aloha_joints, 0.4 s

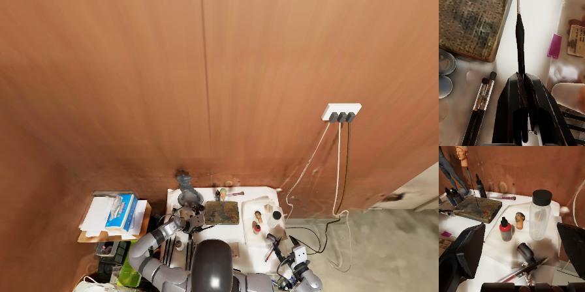R joints 15 -15 -70 -38 23 47 79, 171 -281 184, 90 37 -25, 37 -93 -6, 80. L joints -61 75 -67 -15 -52 33 -33, 256 91 60, 10 -60 -79, -96 -27 8, 5. Camera -54 -10 1087, 65 1 -76, 1 -100 0
[-1.073, 1.300, -1.173, -0.257, -0.916, 0.576, -0.582, 0.06, 0.255, -0.257, -1.219, -0.665, 0.394, 0.815, 1.386, 1.00]

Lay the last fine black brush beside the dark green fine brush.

[-0.994, 1.540, -1.057, -0.540, -1.417, 0.707, -0.183, 0.00, 0.255, -0.257, -1.219, -0.665, 0.394, 0.815, 1.386, 1.00]
